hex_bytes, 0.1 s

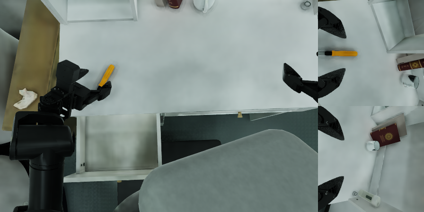R 386 630 236, -25 55 80, 95 -4 32, 92. L -204 789 227, 32 72 62, 88 0 -47, 80. Camera 866, 0 99 16, 100 0 0

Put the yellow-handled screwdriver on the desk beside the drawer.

done
